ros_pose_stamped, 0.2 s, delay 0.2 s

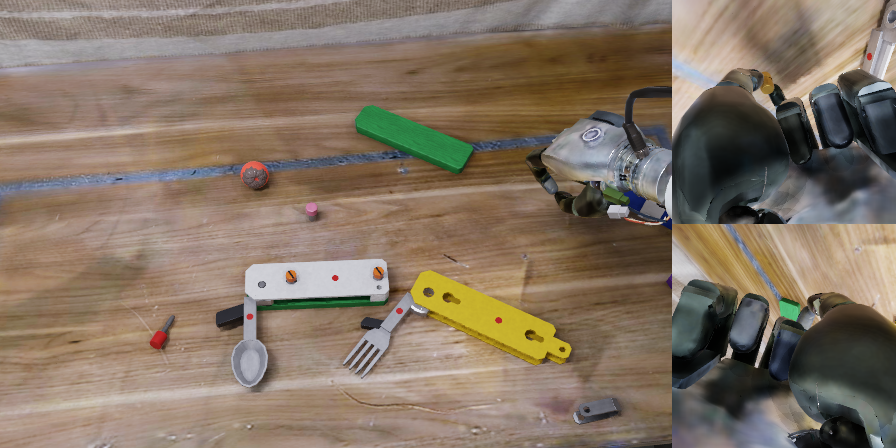R 543 -310 143, 24 -2 -97, -94 -26 -23, 0, tips -3 -155 237, -5 -159 236, 5 -144 145, 30 -140 147, 46 -147 132. L 437 526 41, -1 0 -100, 100 -4 -1, 11, tips -42 154 229, -42 174 228, -22 150 141, 1 149 140, 15 160 128. Camera 29 42 881, 57 -9 -82, -15 -99 0
right_pose: {position: {x: 0.5428, y: -0.3101, z: 0.1426}, orientation: {x: -0.788, y: 0.604, z: -0.101, w: 0.066}}
right_gripper: {position: 0.0000}
right_thumb: {thumb_x: -0.0029, thumb_y: -0.1549, thumb_z: 0.2365}
right_index: {index_x: -0.0051, index_y: -0.1591, index_z: 0.2363}
right_middle: {middle_x: 0.0047, middle_y: -0.1440, middle_z: 0.1453}
right_ring: {ring_x: 0.0298, ring_y: -0.1396, ring_z: 0.1467}
right_little: {little_x: 0.0464, little_y: -0.1471, little_z: 0.1325}
left_pose: {position: {x: 0.4373, y: 0.5257, z: 0.0408}, orientation: {x: -0.721, y: -0.693, z: 0.004, w: 0.002}}
left_gripper: {position: 0.0109}
left_thumb: {thumb_x: -0.0422, thumb_y: 0.1536, thumb_z: 0.2295}
left_index: {index_x: -0.0416, index_y: 0.1743, index_z: 0.2284}
left_middle: {middle_x: -0.0218, middle_y: 0.1498, middle_z: 0.1415}
left_ring: {ring_x: 0.0009, ring_y: 0.1490, ring_z: 0.1403}
left_little: {little_x: 0.0152, little_y: 0.1599, little_z: 0.1281}

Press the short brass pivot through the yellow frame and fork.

right_pose: {position: {x: 0.5440, y: -0.2735, z: 0.1463}, orientation: {x: -0.775, y: 0.604, z: -0.186, w: 0.023}}
right_thumb: {thumb_x: -0.0030, thumb_y: -0.1546, thumb_z: 0.2367}
right_index: {index_x: -0.0051, index_y: -0.1590, index_z: 0.2362}
right_little: {little_x: 0.0463, little_y: -0.1473, little_z: 0.1324}
left_pose: {position: {x: 0.4669, y: 0.4621, z: 0.0606}, orientation: {x: -0.742, y: -0.671, z: 0.000, w: -0.001}}
left_gripper: {position: 0.0000}
